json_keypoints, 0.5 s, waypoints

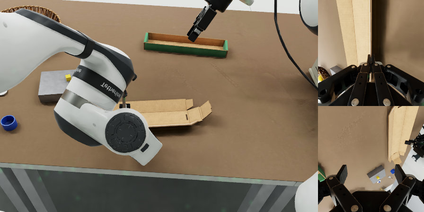R 542 -112 148, -40 52 -76, -87 5 49, 87. L 281 59 28, 62 7 -78, -78 -10 -62, 4. Camera -246 -17 721, 66 -1 -75, 3 -100 4
{"right": {"points": [589.1, -174.8, 238.4, 588.4, -115.1, 121.2, 495.0, -109.4, 174.0]}, "left": {"points": [207.0, 50.1, 122.4, 272.1, 57.4, 21.1, 290.4, 59.7, 35.7]}}

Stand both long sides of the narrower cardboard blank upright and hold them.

{"right": {"points": [589.1, -174.9, 238.3, 588.4, -115.0, 121.2, 494.9, -109.4, 174.0]}, "left": {"points": [274.6, 18.1, 173.6, 329.4, 19.7, 66.4, 346.4, 20.7, 77.0]}}
